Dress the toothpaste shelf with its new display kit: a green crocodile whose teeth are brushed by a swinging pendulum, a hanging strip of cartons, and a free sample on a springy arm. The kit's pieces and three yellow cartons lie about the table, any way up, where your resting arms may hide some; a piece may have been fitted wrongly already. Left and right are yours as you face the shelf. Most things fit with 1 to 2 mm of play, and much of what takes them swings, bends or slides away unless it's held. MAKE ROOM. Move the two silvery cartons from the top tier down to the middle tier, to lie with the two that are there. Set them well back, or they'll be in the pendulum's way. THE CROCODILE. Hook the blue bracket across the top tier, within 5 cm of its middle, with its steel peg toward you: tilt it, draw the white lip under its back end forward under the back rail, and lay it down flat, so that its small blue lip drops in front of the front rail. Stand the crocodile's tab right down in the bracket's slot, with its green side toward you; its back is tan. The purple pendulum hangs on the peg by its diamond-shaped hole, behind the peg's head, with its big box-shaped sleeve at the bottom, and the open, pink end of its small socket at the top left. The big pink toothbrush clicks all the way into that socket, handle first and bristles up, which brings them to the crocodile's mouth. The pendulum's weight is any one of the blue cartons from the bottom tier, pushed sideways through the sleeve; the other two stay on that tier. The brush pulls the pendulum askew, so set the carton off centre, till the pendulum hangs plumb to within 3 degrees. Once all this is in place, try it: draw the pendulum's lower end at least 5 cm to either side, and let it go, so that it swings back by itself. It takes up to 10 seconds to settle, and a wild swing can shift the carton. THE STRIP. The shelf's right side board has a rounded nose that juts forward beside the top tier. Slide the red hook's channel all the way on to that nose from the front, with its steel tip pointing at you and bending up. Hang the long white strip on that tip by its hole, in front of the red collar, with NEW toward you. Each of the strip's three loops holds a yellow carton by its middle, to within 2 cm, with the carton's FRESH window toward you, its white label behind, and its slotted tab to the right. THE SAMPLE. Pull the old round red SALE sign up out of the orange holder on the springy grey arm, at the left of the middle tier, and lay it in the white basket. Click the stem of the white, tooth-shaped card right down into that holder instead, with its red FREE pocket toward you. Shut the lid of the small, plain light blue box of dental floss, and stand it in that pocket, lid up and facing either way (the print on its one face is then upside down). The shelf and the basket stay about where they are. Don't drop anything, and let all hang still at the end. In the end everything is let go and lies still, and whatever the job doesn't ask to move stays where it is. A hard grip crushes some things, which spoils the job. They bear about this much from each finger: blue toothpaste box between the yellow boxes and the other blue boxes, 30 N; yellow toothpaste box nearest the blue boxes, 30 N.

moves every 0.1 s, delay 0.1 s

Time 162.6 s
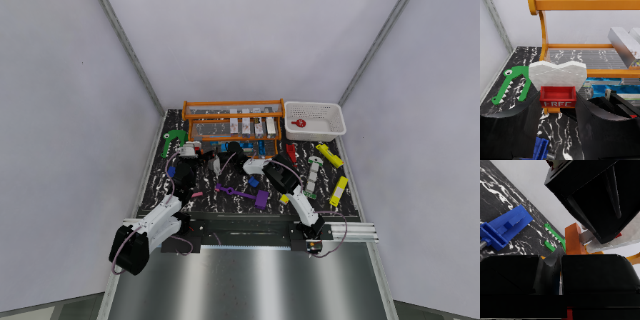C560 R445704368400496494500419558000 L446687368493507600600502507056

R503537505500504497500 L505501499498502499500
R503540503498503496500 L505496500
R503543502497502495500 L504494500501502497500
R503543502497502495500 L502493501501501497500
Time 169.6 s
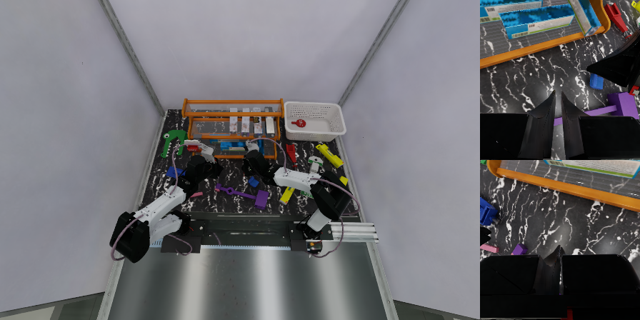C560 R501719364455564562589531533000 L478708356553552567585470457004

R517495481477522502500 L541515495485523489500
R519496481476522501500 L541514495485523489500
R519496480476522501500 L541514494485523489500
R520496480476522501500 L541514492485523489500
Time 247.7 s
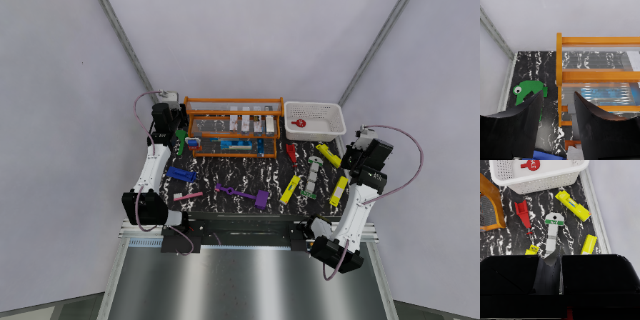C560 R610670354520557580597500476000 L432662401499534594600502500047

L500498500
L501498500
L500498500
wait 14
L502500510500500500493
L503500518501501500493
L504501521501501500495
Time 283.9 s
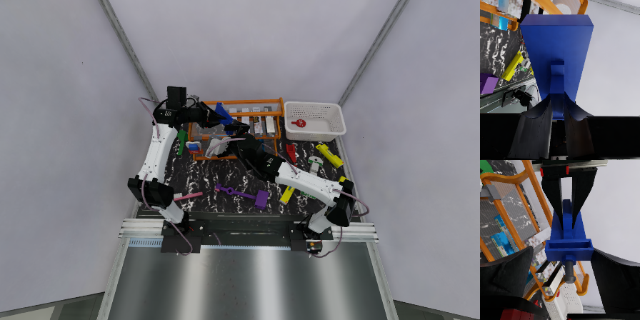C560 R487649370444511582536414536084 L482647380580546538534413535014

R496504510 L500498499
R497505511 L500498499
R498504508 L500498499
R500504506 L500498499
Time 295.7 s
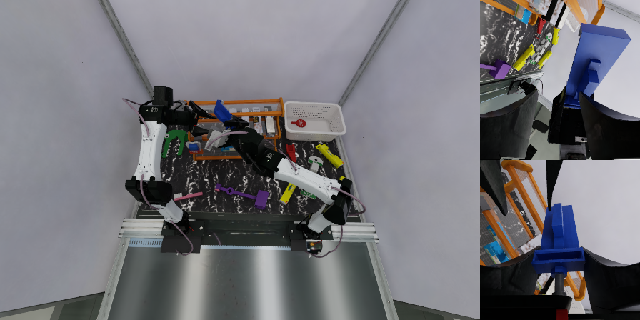C560 R487643374445505583542416533058 L470648376576555533538420546063

L501498498
hold
R500502500
hold
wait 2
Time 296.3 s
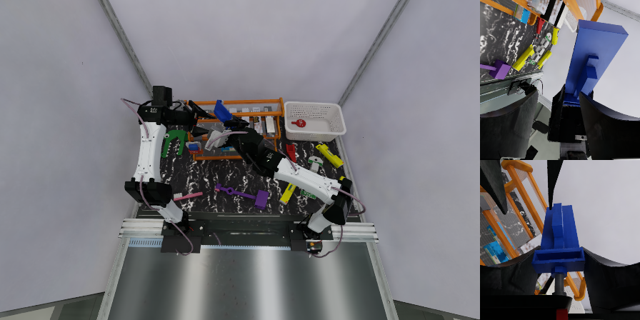C560 R487643374445505583542416533058 L469648375576555534538419546063

R500502500
R500502500 L501499500
R500502500 L501499500
R500502500
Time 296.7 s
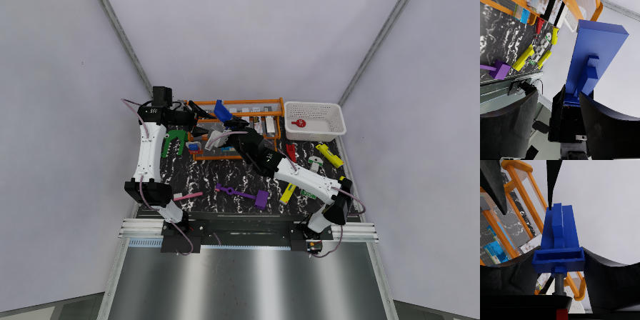C560 R487642374445505583542416533058 L470648375577554534538419545063

R499502500
R499502501
R499502501
R499502501
R499502500
R499502500
R499502500
R499502500
R499502500
R499503502499502504490 L487507503502501504489
R499503504498505508490 L474514505504502509489
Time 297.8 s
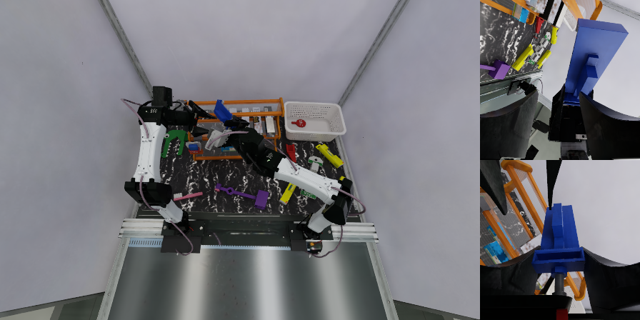C560 R487642374445505583543416533058 L470648375577554534538419544062

R499504505496507511490 L462521508505502513491
R499507507495508513490 L459525509504503516500
R498511508494509513490 L459529509504504517500
R497513509494509513490 L458532508503504518500
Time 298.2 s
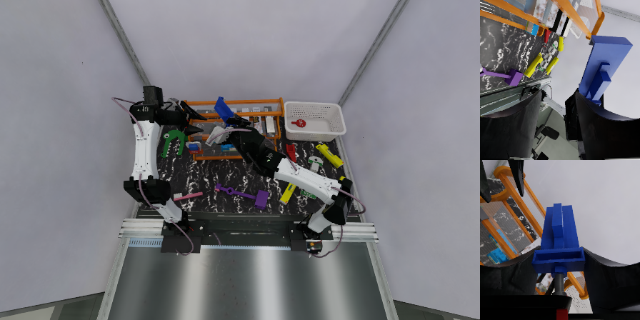C560 R488639375448500585554422532058 L459650377572558538545419538052

R495517510493509513490 L456533507504504519500
R495519511493510513490 L455531507504504520500
R495520512493510513490 L455530508504504520500
R496518512493510513490 L455530508504504520500
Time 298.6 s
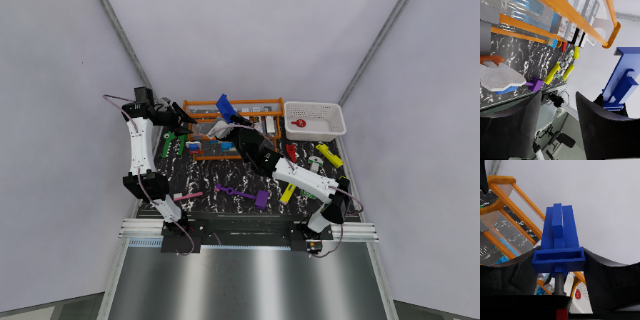C560 R489639378455496589567433531058 L447657380564565540557424532052

R496516511493510513490 L454531508504504520500
R496514511494509513490 L454531508504504520500
R497512511494510514490 L453531509503504520500
R497511512494510514490 L453532510503504520500
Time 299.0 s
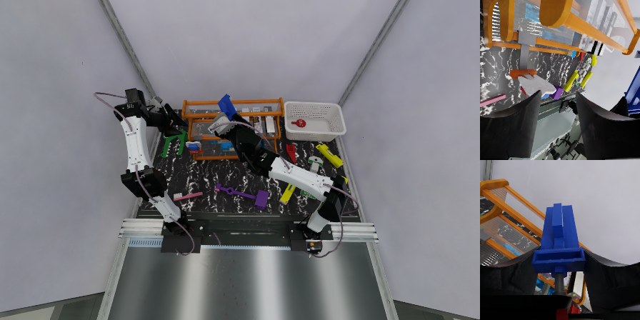C560 R490641380464495593578444528058 L434663382555571544569432524052

R498511512494510514490 L452532511503504520500
R497512512494510514490 L453532513504505521500
R497513512494510514490 L453534514504505521500
R497514512494510513490 L457535515504504520500
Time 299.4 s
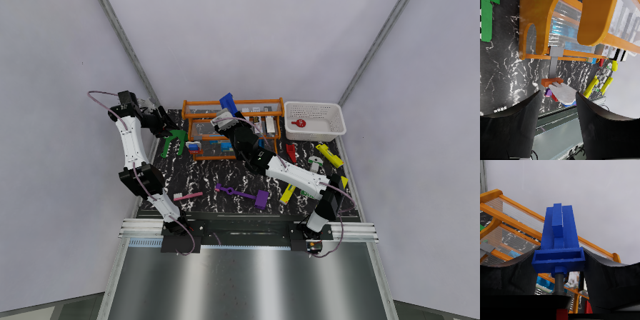C560 R490640383472494596588458523058 L422669385544577546580443518052

R498515512494510514490 L464543517502505519500
R498515512493510514490 L469548520501505519500
R498515511493510513490 L475545521500505518500
R498515512493510512490 L480548523500504518500
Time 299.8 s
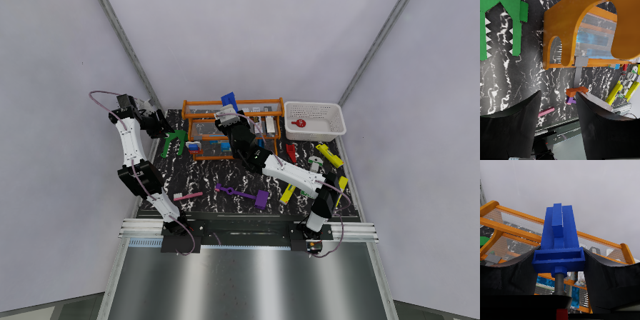C560 R491640385481493598595474517058 L414678388535580548589455511052

R499519512492510511490 L484549525499504517500
R499522512492510510490 L489552525499504517500
R499525513491509509490 L492552527499505517500
R498526513491509508490 L492553527499504517500
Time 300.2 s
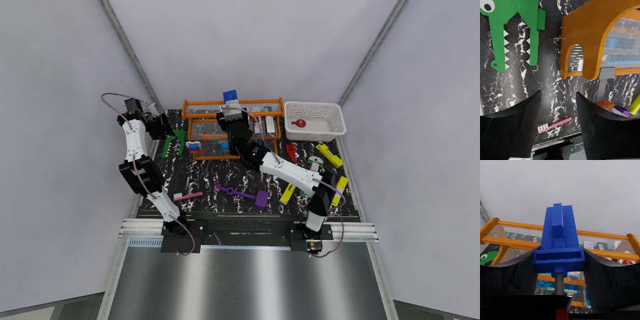C560 R492638387490493599599492510058 L411690393527584547594467507052

R498526513491509508490 L491552527499504518500
R498527516491508504490 L490553528499503518500
R497530520491506501490 L491553527499503518500
R497532523491505498490 L491553527499503518500
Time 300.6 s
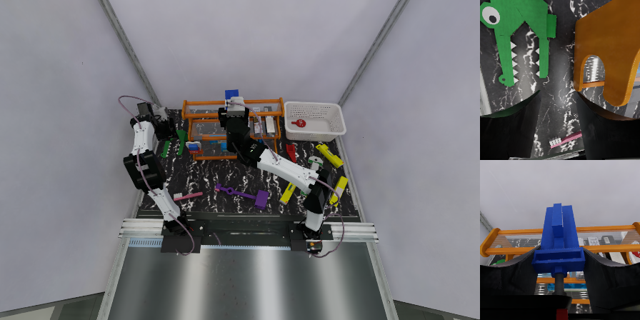C560 R493638391497496600600506503058 L410704400518587546598479502052

R496533527491503496490 L491552526499503517500
R494532526492501494490 L491548524500503517500
R493530524493500494490 L492543521500502515500
R492529521493499493490 L493537517500502514500
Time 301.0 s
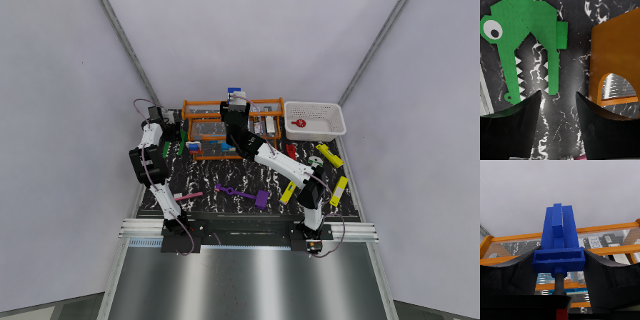C560 R494641398502499600599510498058 L410717406509589545600491497052

R491527515494498493490 L494527514499501511500
R492526515494499493490 L495519509499500509500
R493525515494499493490 L497514505498499506500
R493525516494499493490 L498510503498499505500
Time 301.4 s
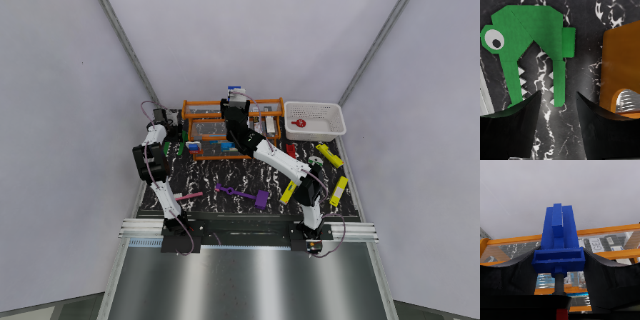C560 R494642403502500600599510498058 L409723409504589546600498495052

R494526515494499493490 L499511502498499504500
R494527514494500493490 L500511501498499504500
R493526513494500493490 L500511501498499504500
R493526513495499493490 L501511500497499503500
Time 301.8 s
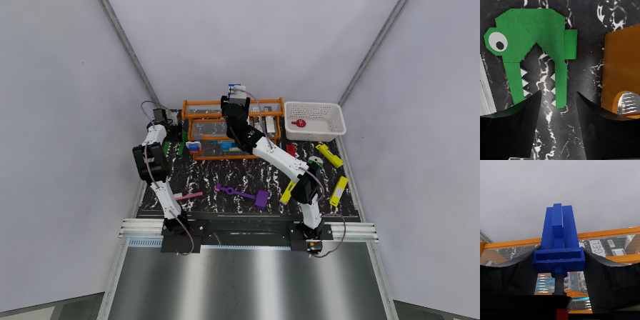C560 R494642406502501600599510498058 L408723410503588547600499495052

R493526512495499493490 L501511500497499503500
R494526510495499493490 L501511500497499503500
R494524507495500493490 L501511500497499503500
R493524505495499493490 L501511500497499503500
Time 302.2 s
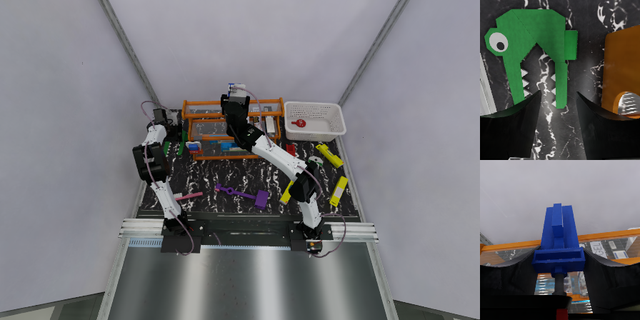C560 R494643409502501600599510498058 L408723410503588548600500495052

R494522504495499494490 L501511500497499503500
R494522504495499494490 L501510500497500503500
R494522504495500494490 L500508499498500502500
R494522504495500493490 L499503500
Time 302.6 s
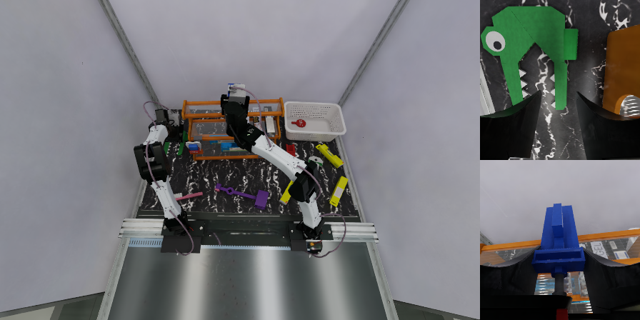C560 R494643409502501600599510498058 L409725410501589546600501495052

R495522504495500493490
R495524504495500493490
R495525504495500493490
R495525504495500493490
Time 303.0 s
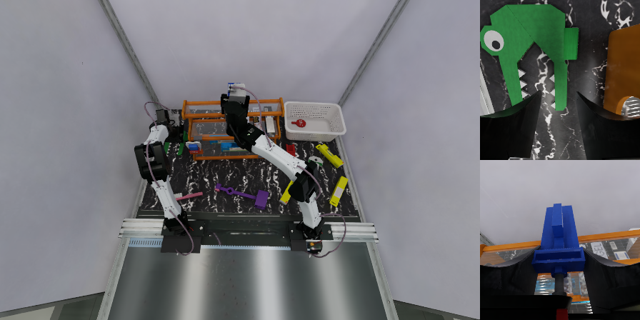C560 R494643409502501600599510498058 L409726410500589545600502495052

R495525504495500493490
R495525504495500493490
R495525504495500493490
R495524503495500493490
R496519502496500494490
R498510501497500496490
hold
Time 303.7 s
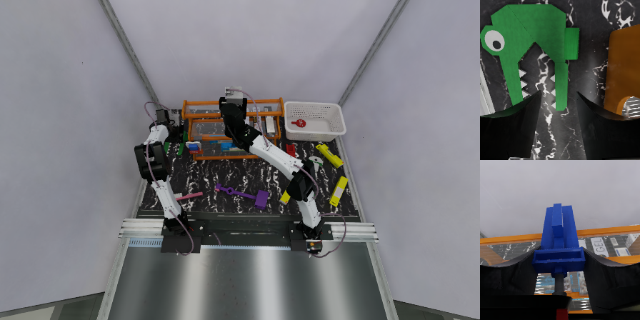C560 R492649410502505600600505498058 L409726410500589545600502495052

R500498499
R500497499
R500497499
R500497499
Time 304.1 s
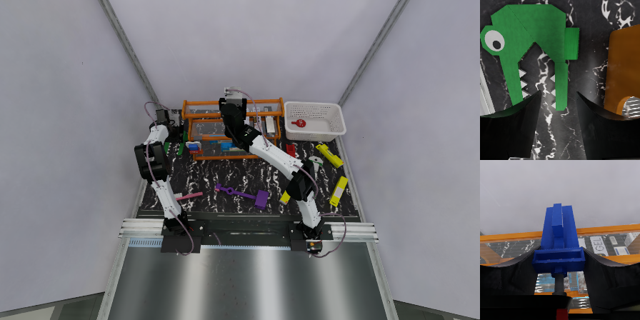C560 R493650410502506600600504498058 L409726410500589545600502495052

R500496499
R500496499
R500496499
R500496499
R500496499
R499507500499499498490
R498520501497499496490
R497526500497499497490
R496532500498499497490
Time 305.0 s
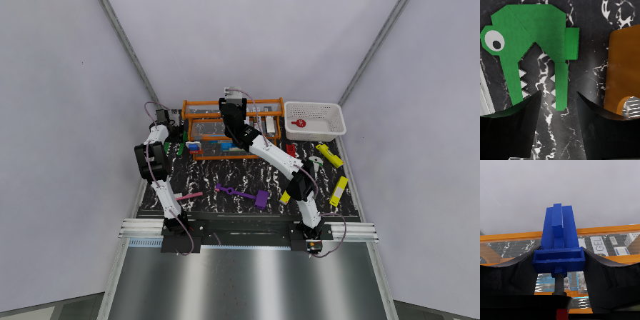C560 R492650410502506600600504498058 L409726410500589545600502495052

R496537498497499497490
R496534496498499498490
R497519496
R498508496
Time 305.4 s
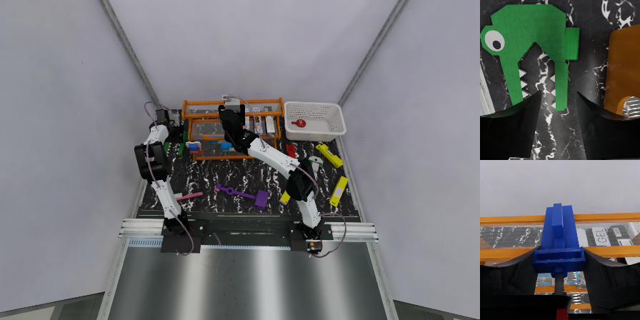C560 R491661410501511599600499499058 L409726410500589545600502495052

R501503493
R502503489
R502502485
R503501481
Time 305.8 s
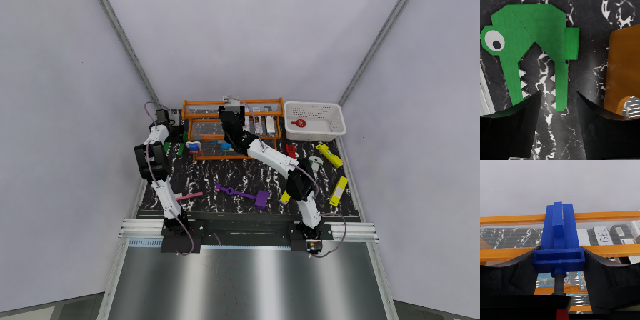C560 R491662410501509600600500499058 L409726410500589545600502495052

R503499477
R503499476
R503498480
R504497484
